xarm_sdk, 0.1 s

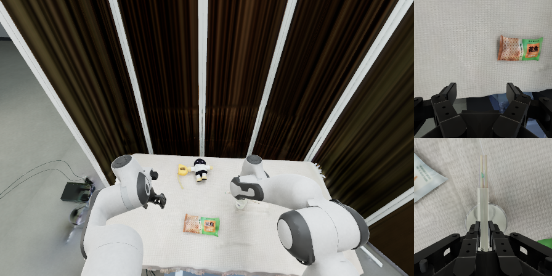R 523 -138 113, -2 0 -100, -95 30 2, 12. L 343 301 293, 0 -17 -98, 0 -98 17, 70. Camera -45 60 1150, 70 3 -72, 6 -100 3
right.set_servo_cartesian([523.3, -137.6, 113.3, 178.9, -0.4, -107.5])
right.set_gripper_position(115)
left.set_servo_cartesian([342.7, 300.6, 292.6, 170.1, 0.1, 0.0])
left.set_gripper_position(702)

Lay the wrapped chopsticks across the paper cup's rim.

right.set_servo_cartesian([520.7, -134.5, 102.9, 179.7, 0.0, -107.8])
right.set_gripper_position(1)
left.set_servo_cartesian([342.7, 300.9, 292.4, 170.1, 0.1, -0.1])
left.set_gripper_position(697)
